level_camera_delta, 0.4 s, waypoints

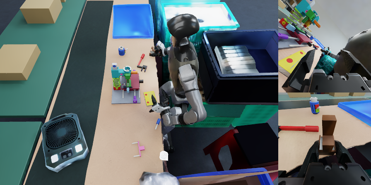R 99 934 1107, -88 39 27, 29 -1 96, 34. L 108 846 654, -35 -29 89, 69 -73 3, 69. Camera 948, 0 79 61, 100 0 0

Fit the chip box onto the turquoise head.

R515482493500499500466 L500500500500500500501
